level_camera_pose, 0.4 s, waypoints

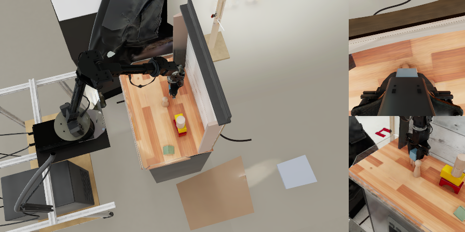R -7 1053 442, 1 100 -1, 8 -1 -100, 29. Camera 1095, 0 95 31, 100 0 0
R498763360501600499508499400029

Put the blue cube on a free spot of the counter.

R498758360500600499508499400018
